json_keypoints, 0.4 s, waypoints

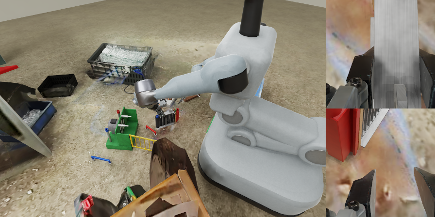R 360 -182 121, 26 64 -72, 97 -16 20, 33. L 382 -21 107, -35 -44 -83, -78 63 0, 29. Camera -36 773 1090, 34 -62 -71, -88 -48 0
{"right": {"points": [328.9, -258.8, 207.4, 334.6, -177.3, 115.6, 386.0, -186.0, 126.5]}, "left": {"points": [423.9, 31.7, 206.8, 362.8, -5.3, 107.3, 401.0, -36.0, 107.3]}}

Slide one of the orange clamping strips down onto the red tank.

{"right": {"points": [361.4, -257.5, 215.3, 359.8, -184.9, 116.2, 410.3, -186.4, 127.9]}, "left": {"points": [417.8, 25.6, 206.5, 366.5, -20.8, 108.0, 382.0, -33.5, 107.9]}}
